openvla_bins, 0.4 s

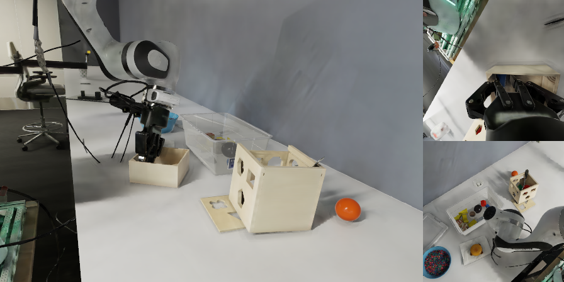R -180 71 795, -16 98 -8, 23 12 97, 36. Camera 356, 5 -95 -31

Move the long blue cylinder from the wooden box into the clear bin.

128 128 128 128 128 128 105
